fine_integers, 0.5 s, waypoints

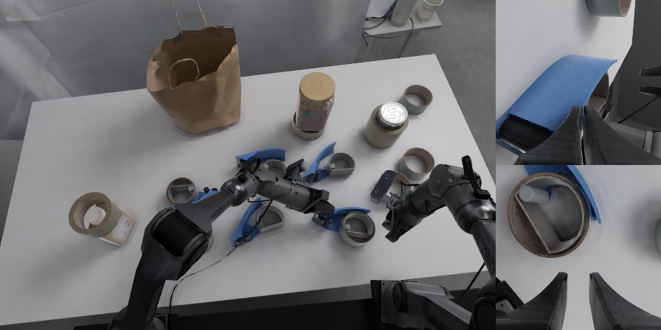R 176 -305 97, -3 18 -98, 69 -71 -15, 17. L 234 -173 68, -29 -83 -48, -18 -44 88, 0. Camera 15 14 871, 42 1 -91, -11 -99 -6
17645,-30483,9730,-27462,-11112,-537,1696,23371,-17293,6829,20432,-3724,-1926,0

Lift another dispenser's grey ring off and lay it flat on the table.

14369,-25146,9774,-22245,-19323,-2783,1740,23170,-17107,5935,20716,-3633,-2109,0
